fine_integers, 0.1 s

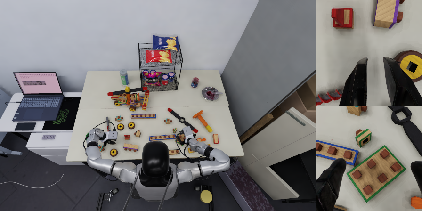R 280 -186 85, 67 24 -71, 34 -94 1, 76. L 244 279 59, 0 -50 -87, -100 -1 0, 19. Camera -157 8 1169, 53 -2 -85, -1 -100 2
28034,-18616,8466,-27490,-4868,-11397,7612,24420,27928,5948,19324,-19194,5175,1908

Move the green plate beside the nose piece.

28073,-18418,7953,-28405,-2203,-11678,7732,24414,27935,5937,19328,-19180,5153,1956
